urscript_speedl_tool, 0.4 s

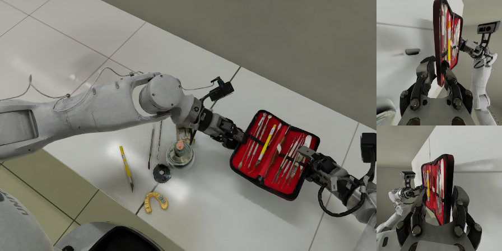R 289 623 243, -39 50 77, 47 83 -30, 60. L 138 631 294, 84 50 -21, 44 -85 -28, 12. Camera 733, 0 88 47, 100 0 0

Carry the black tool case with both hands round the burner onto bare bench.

speedl(in_tool([-0.105, 0.070, -0.121, 0.00, 0.00, 0.00]), a=5) # right
rq_move(128) # right
speedl(in_tool([-0.166, 0.030, 0.044, 0.00, 0.00, 0.00]), a=5) # left
rq_move(236) # left
